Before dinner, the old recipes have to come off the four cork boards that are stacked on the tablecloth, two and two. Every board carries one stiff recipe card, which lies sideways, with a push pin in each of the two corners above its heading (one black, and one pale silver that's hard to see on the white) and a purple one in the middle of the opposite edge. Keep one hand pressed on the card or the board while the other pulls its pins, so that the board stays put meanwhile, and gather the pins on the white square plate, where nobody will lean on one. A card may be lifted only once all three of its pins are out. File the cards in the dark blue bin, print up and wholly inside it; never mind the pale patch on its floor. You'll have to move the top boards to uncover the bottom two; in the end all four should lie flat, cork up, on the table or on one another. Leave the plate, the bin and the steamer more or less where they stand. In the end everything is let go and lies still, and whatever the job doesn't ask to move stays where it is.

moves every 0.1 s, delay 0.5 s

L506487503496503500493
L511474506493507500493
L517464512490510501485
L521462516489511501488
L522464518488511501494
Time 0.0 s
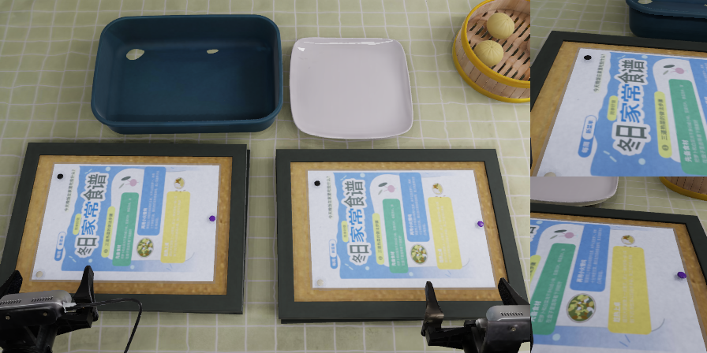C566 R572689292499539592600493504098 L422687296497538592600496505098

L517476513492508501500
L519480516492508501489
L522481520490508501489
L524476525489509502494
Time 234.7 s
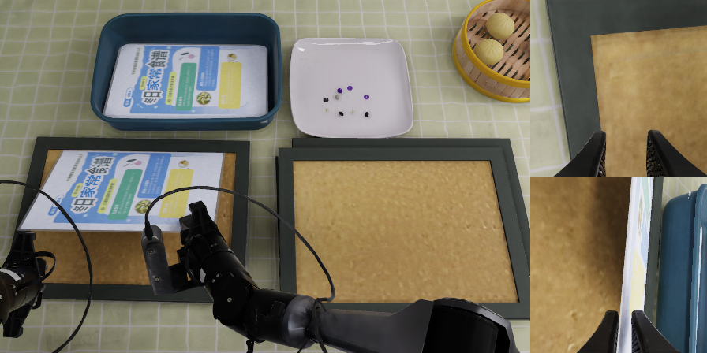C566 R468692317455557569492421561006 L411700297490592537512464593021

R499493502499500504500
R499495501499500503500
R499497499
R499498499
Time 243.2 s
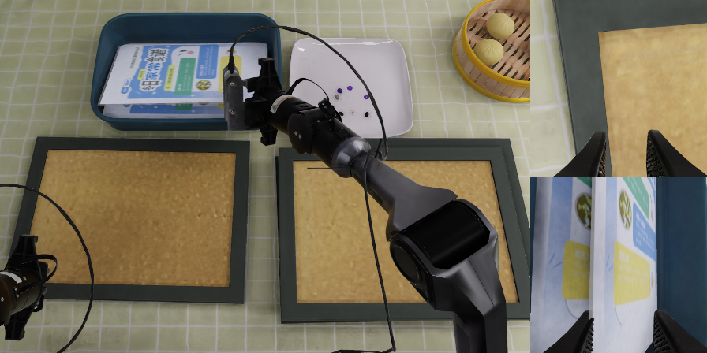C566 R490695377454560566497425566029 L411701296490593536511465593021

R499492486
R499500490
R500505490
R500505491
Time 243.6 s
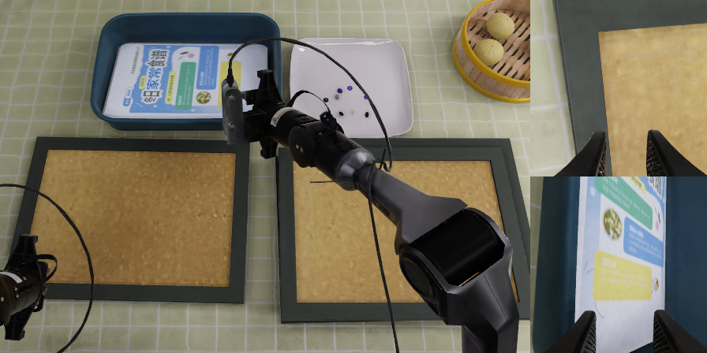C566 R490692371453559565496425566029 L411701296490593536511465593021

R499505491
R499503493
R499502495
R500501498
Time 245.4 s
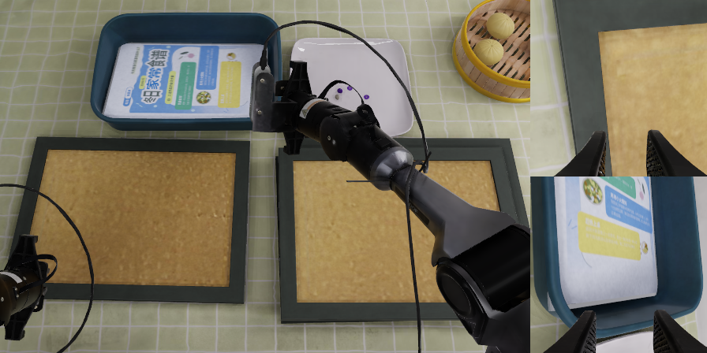C566 R505684370458563565509432573032 L411701296490593536511465593021

R544505500490514502500 L514488522496514501505
R545506498490514502500 L517488524494516501505
R541506498490514502500 L516489523495515502500
R542506496490514502505 L519490524495516503500
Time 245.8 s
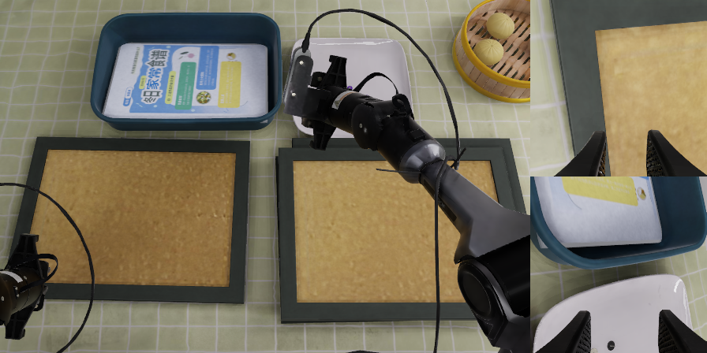C566 R519684371465569563524442578035 L412700298491593537514465592021

R544506494490515503505 L522491524494517503500
R540505495491513502500 L520492521495516503500
R541506493491514502500 L523492521495516503507
R542507491490515502500 L527493522494518503507
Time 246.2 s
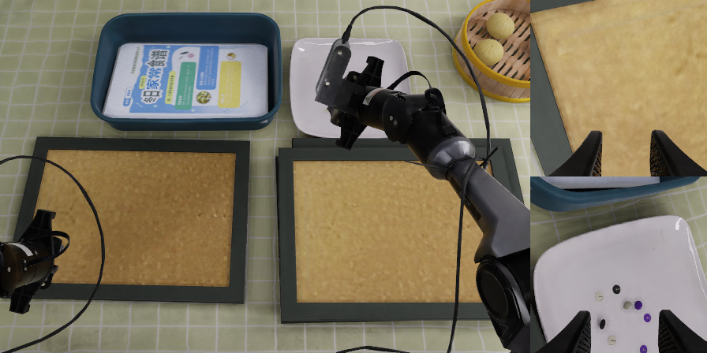C566 R532685369472575560537451579035 L418696307497594534528469591025

R537506491491514502500 L525494519495516503500
R538506490491514502500 L527495518495516503500
R538507488490515502500 L530496518495516504500
R536507488491514502500 L529497516496515504500
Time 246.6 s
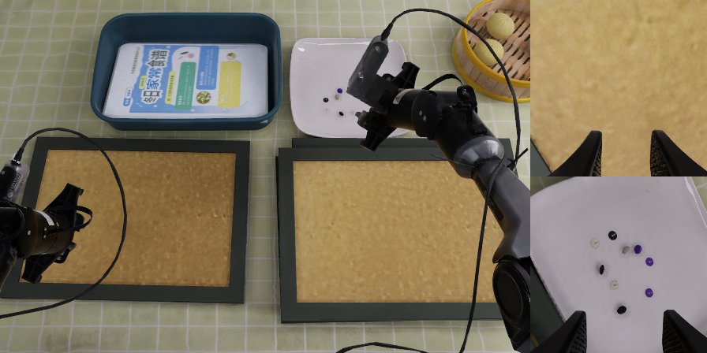C566 R544686367478580555550460577039 L426693314500595530544473586027

R536507487491515502506 L531498515496516504506
R536507485491515502506 L533498514496517504506
R534506486491514502500 L532499513496516504500
R534506484491514501500 L534499511496516504500
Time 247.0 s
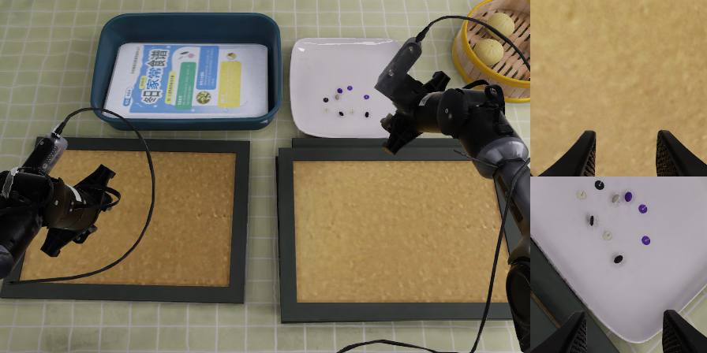C566 R555688363483585550562469572039 L436692321503597525559478577031

R534506483491515501500 L536501510496516505500
R533506483491515501500 L536501509496516505500
R532505482491515502500 L537502506496516505507
R531505480491514502500 L538503504497516505507
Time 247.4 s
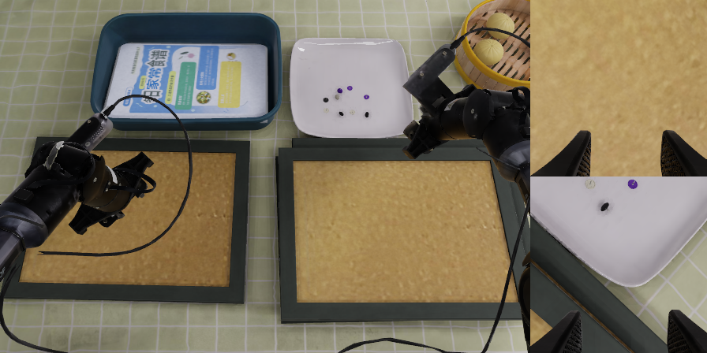C566 R566689358488589544574478564045 L448691326505597522572482567036

R531505480491514502500 L539503502497516505500
R530506479491515501505 L540504500497516505500
R529506478491515501505 L540504498497516505500
R528505477491515501500 L540505497497516505500
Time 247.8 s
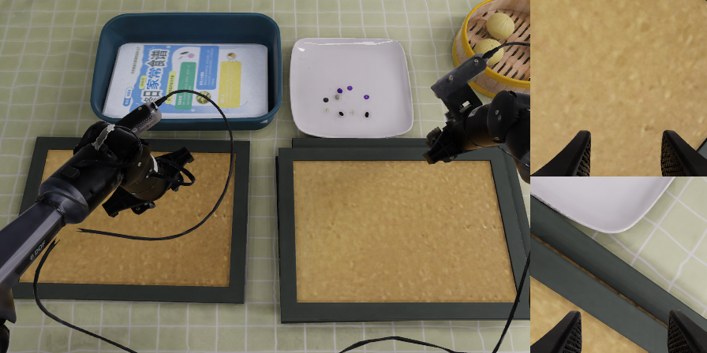C566 R575690353493593537583485553045 L461692330505598518583486554039

R520504484494510501500 L526503498498511504500
R520503484494511501500 L525504495498510504507
R521503482493512501500 L529505493498511504507
R524504478492514501500 L536506491498514505500
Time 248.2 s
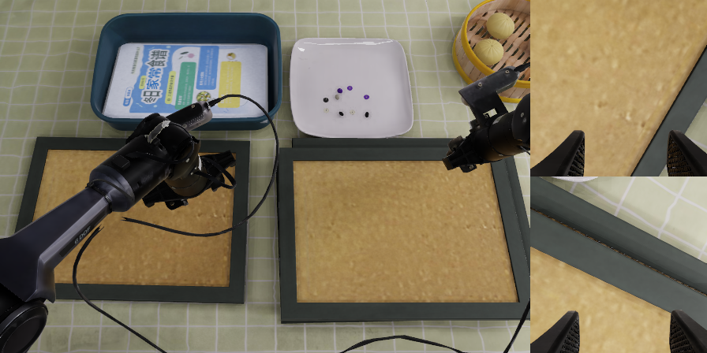C566 R583691346495595530591492541049 L476693330505599515592490539042

R519503483493510500500 L525504493499511504500
R518503482493511500500 L524505491499511504500
R518503481493511501500 L524505491499510504500
R518502481494512501500 L526505490499510504500
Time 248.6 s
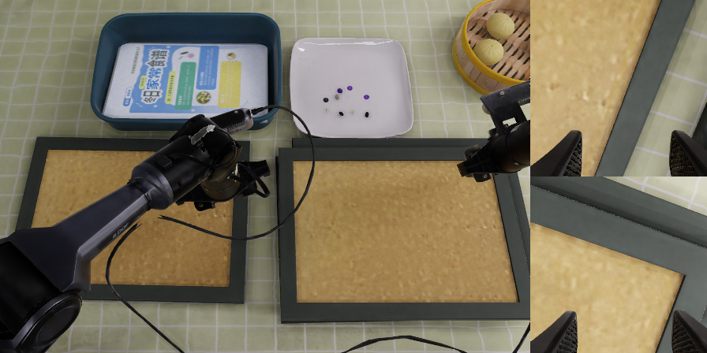C566 R589692341497597524595496530049 L487695328503599513596493528048

R517502482494510500500 L523505490499510504500
R512502487496507500500 L514502494499507503500
R511502488496507500505 L510502495500506503505
R511502488496507500505 L508501495500505503505
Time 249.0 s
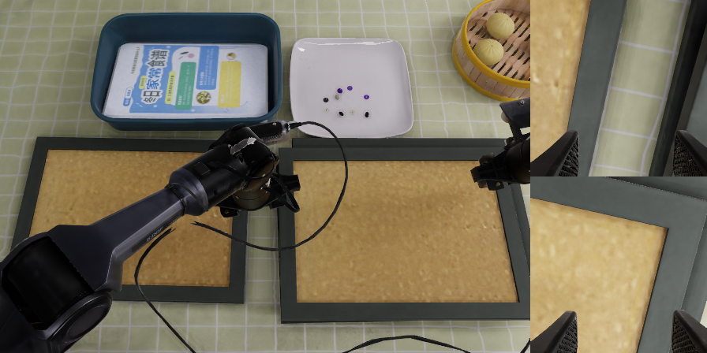C566 R594692335498598518598499519049 L497698325502599511599496516049

R511502488496507500500 L508501495500505503500
R510502488496506500500 L506501495500504503500
R509502489496505500500 L505501496500504503500
R508501490496505500500 L505500497500503503500
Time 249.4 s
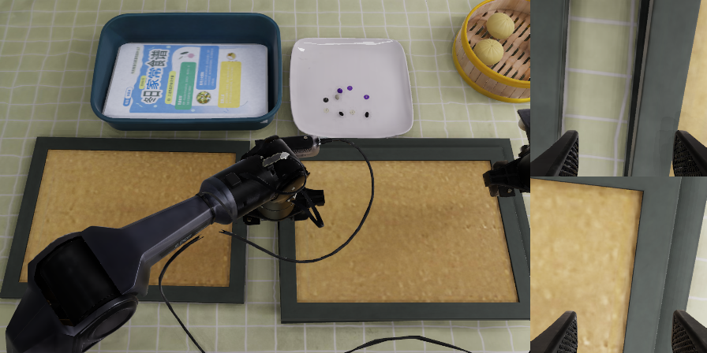C566 R598692331498599514599500510052 L504700322501599510600498508051

R509501490496505500500 L505500497500504502500
R508501491497505500500 L504500497500503502500
R507501493498503499500 L501500498500503502500
R505501496
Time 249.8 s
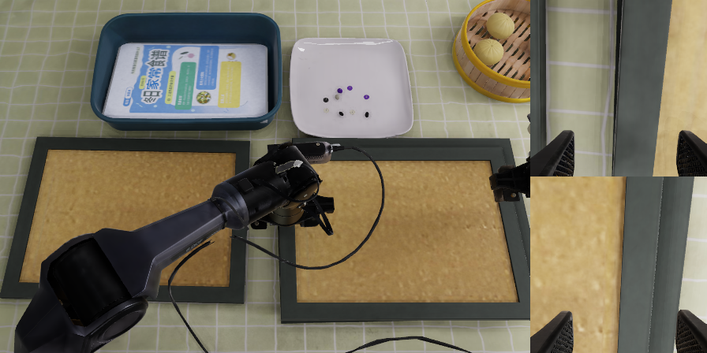C566 R600692328498599512600501504054 L507701320501600510600499504053

R504502497 L498498500
R504502497 L498498500
R504502497 L497498500
R503501498 L498498500
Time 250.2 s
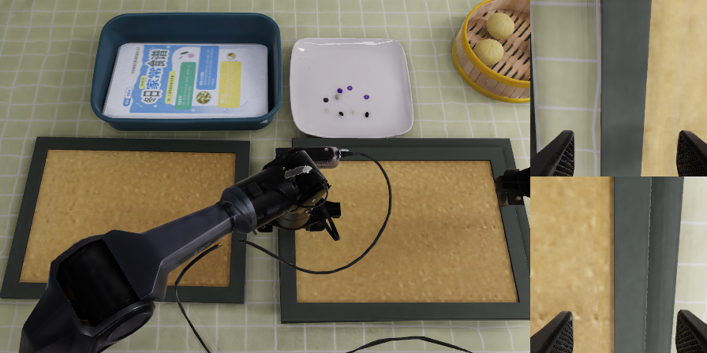C566 R601692326498600509600502500054 L509701319500600510600500501053

R502501499
hold
hold
hold
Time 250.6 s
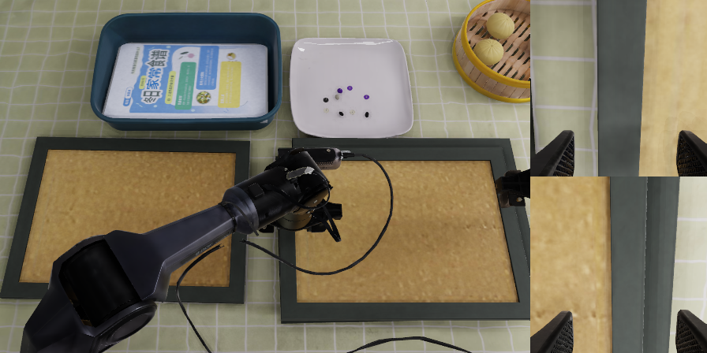C566 R601692326499600509600501500054 L509701319500600510600500500053

hold
L500504501
L500508501499499500500
L500512501
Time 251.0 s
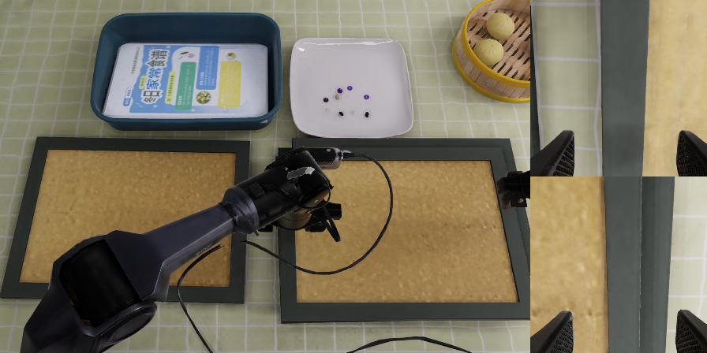C566 R602692325499600508600501499054 L509701319499600510600501500053

L499513501
L499511501
L499511502
L499511502
L499510502
L499510502
L499511502
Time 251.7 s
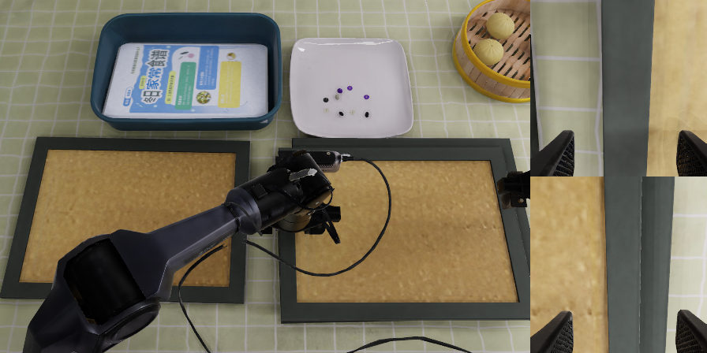C566 R602692325499600508600501499054 L509704319497600509600503499053

L499510502500499499460
L499510502500499500460
L496510500499499501460
L498510499499499500475
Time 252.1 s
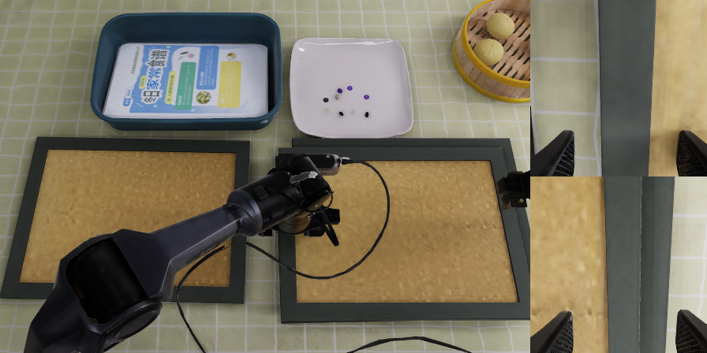C566 R602692325499600508600501499054 L509705319498600509600503499053

L498510499499499500475
L498509499499499500475
L498509499
L498510499
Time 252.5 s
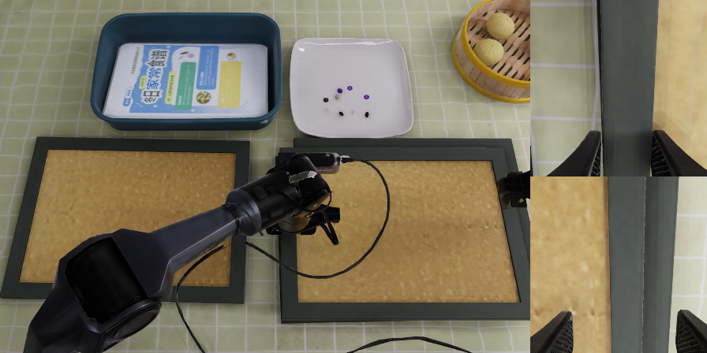C566 R602692325499600508600501499054 L509705320499599510600501499026

L498509499
L498509499
L498509499
L498509499
L498509499
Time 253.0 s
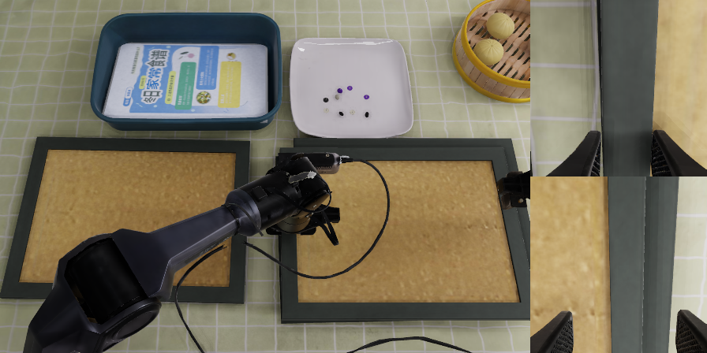C566 R602692325499600508600501499054 L509705320499599510600501499026

L498509499
L499502499499499498490
L499495500500499495490
L493489500500499494490
L488482500500499492490
L476483500499499493490
L468485502500498493490
L470485504501497493490
L469486505502497493490
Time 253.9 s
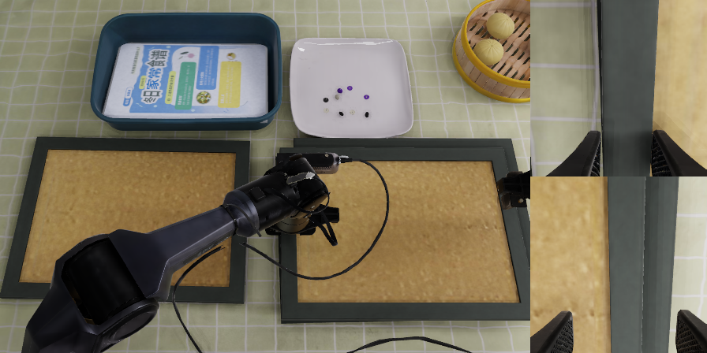C566 R602692325499600508600501499054 L508705319500599511600500499026

L468487506502497493490
L467487506503498493490
L466487506503498493490
L465487506503498494490
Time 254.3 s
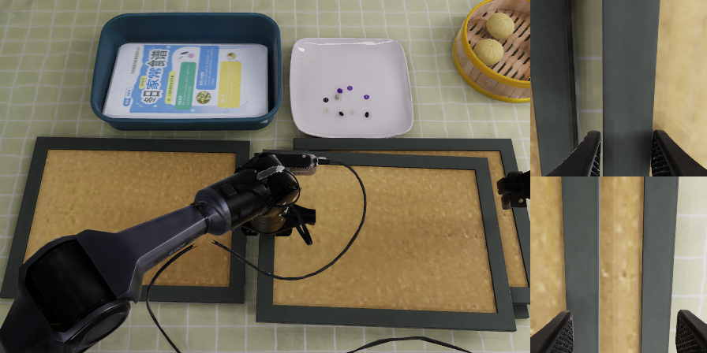C566 R602692325499600508600501499054 L497704318500600508600500497026

L466487507503498494490
L466487507504498494490
L465488507504498493490
L466489507504498494490
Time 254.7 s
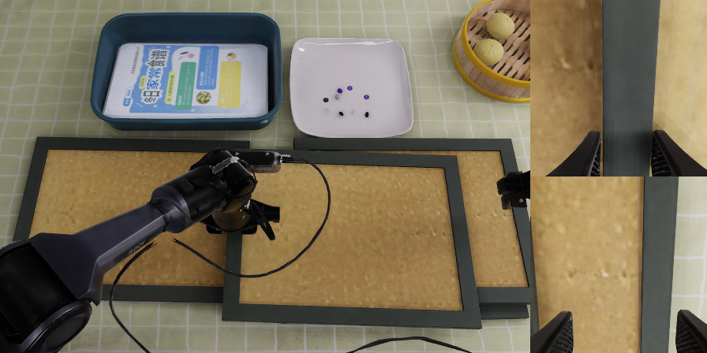C566 R602692325499600508600501499054 L483704319501600507600499497026

L466488507504498494490
L465488507504498494490
L466489507504497494490
L465489507505497494490
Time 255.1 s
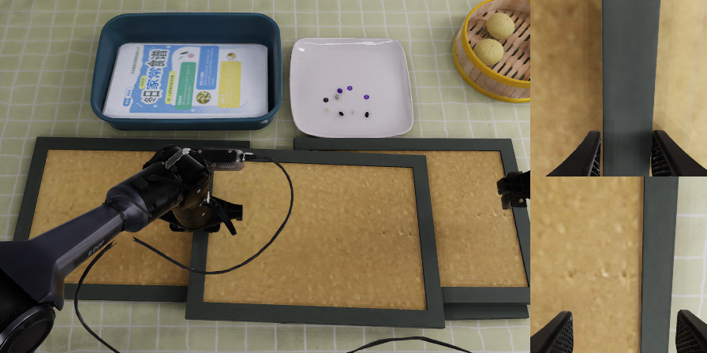C566 R602692325499600508600501499054 L469704319501600506600499497026

L465489506505497494490
L466489506505498495490
L465489507505498495490
L464489507505498495490
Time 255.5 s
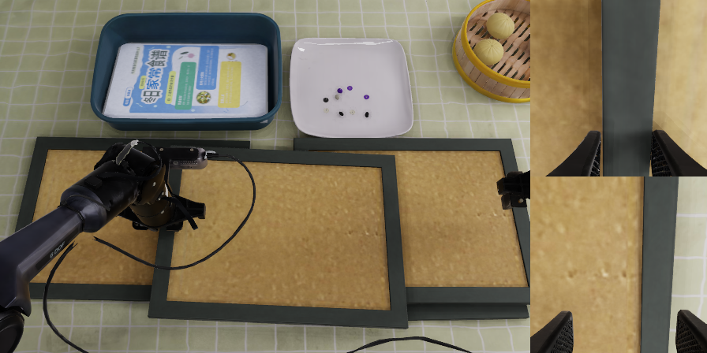C566 R602692325499600508600501499054 L455703320502600505600498496026

L465490507505498495490
L464490507505498496490
L464489506505498496490
L464489505505498496490
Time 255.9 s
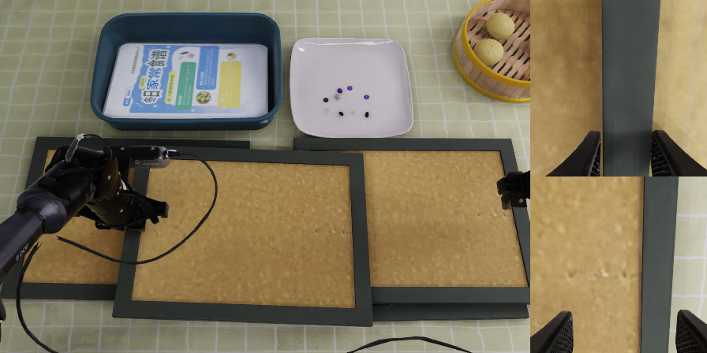C566 R602692325499600508600501499054 L441703320503600505600497497026

L464490504505498496490
L463490504504498496490
L464490505504498496490
L463490506504497497490
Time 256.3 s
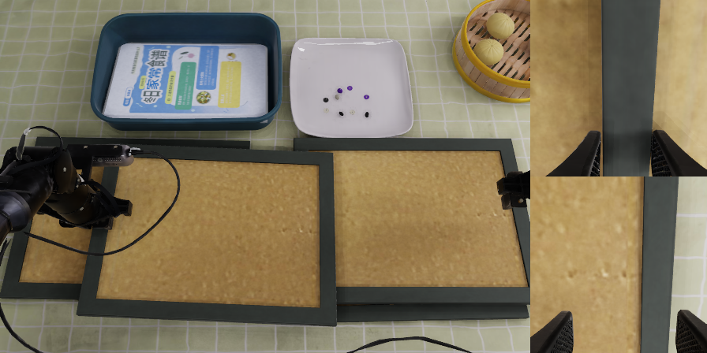C566 R602692325499600508600501499054 L427703321504600505600496496026

L463491505503497497490
L464492504503497497490
L464497506503498497490
L464502509503498497490
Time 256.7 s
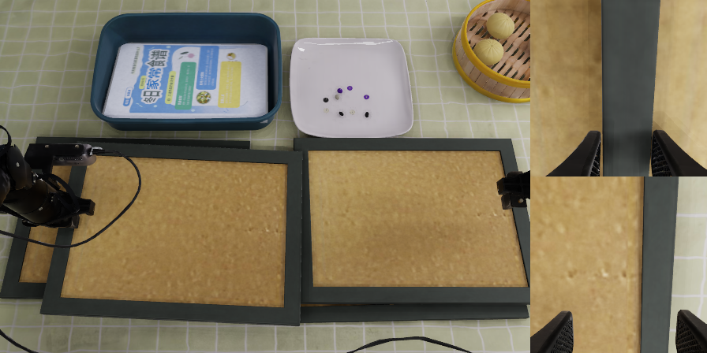C566 R602692325499600508600501499054 L413703321505600507600495495026

L477501508502498497490
L487506512503498498490
L493511515503497499490
L497513514503497502490
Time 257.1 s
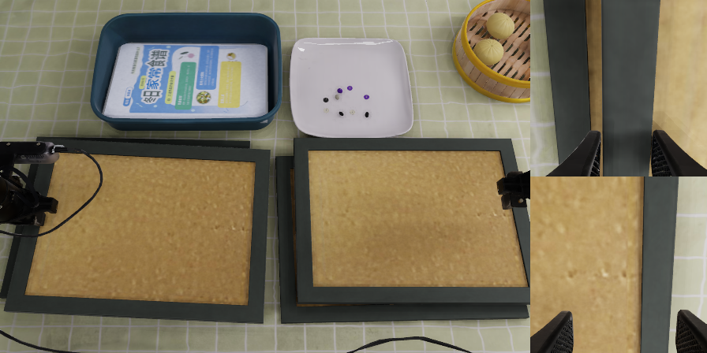C566 R602692325499600508600501499054 L399703322504600508600496496026

L499511512504497505490
R500510500 L499506510504497505490
R500518500499501500500 L497502508504496504490
R500523499 L496501506503496502490
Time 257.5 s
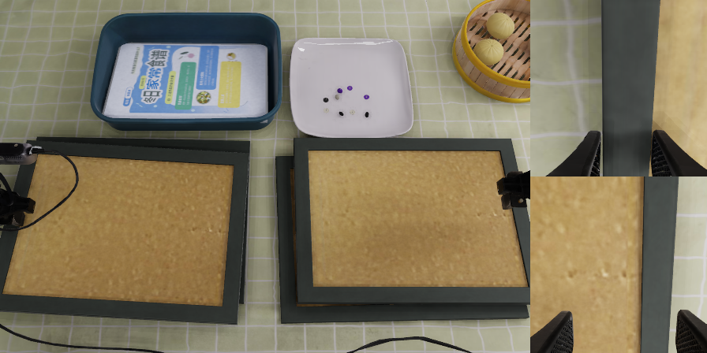C566 R602692325499600508600501499054 L393707323505600506600495495026

R500518500 L496501506503496502490
R500515501 L496500507503496502525
R501513501 L496500507504496502525
R501513501 L497500506503497502521
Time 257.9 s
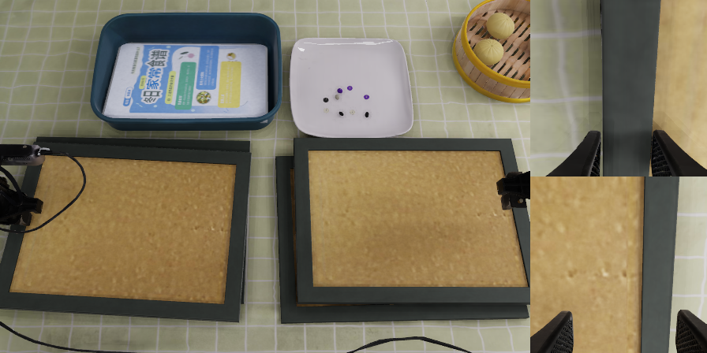C566 R602694325499600507600501499054 L394710324504600506600497495026

R500513501
R500512501 L502500498
R500512501 L501500498
R500512501 L501500498
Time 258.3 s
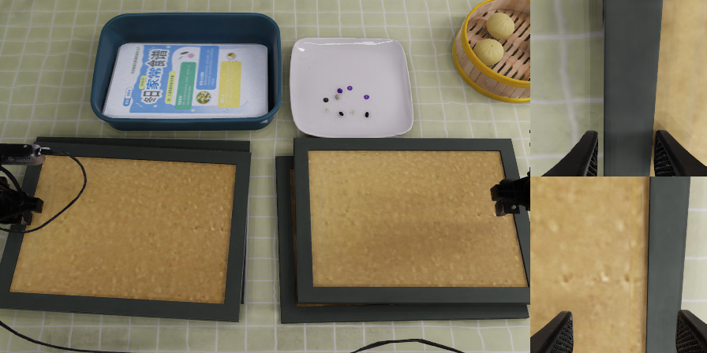C566 R602699325498600506600502498054 L393710326502600509600499497046

R500510501 L501500498
R500506500 L501500498
R500504500
R500503500
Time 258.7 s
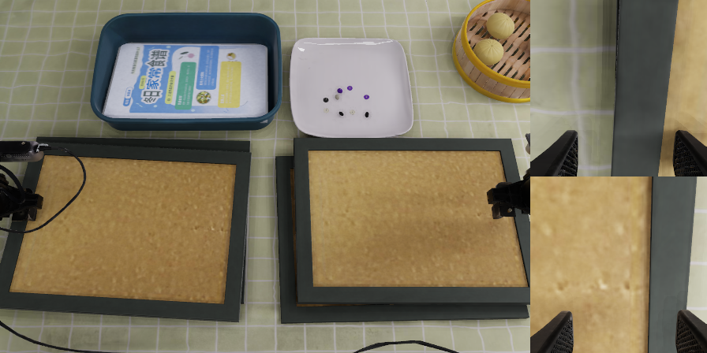C566 R602702325498600506600502498054 L392710326501600510600499498049

R500502500
R500502500
hold
hold
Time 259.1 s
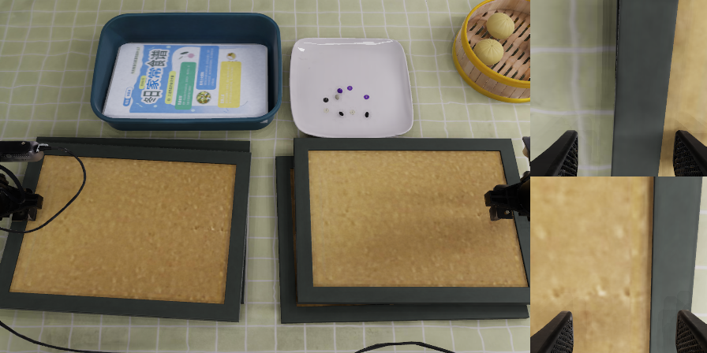C566 R602704325499600506600502498054 L392710326501600510600499498049

hold
hold
hold
R506500502
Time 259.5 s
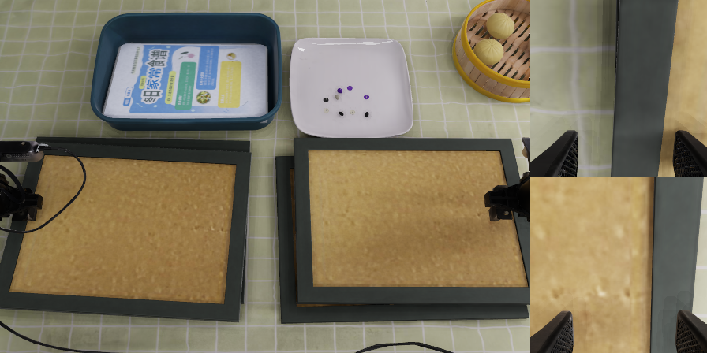C566 R602705325499600506600501498054 L392710326501600510600499498049

R511500503
R514500504500499500500
R510498504
R509497504
R508497503
R509498503
